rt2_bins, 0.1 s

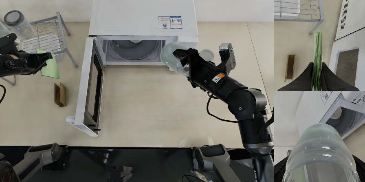R 253 -175 364, 74 49 -47, -25 -45 -86, 74. L 292 297 294, 53 -11 -84, 22 -94 27, 7. Camera -47 -48 866, 38 2 -93, 1 -100 -2

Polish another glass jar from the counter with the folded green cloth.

0 126 132 131 137 126 128 170 129 123 137 122 120 129 255
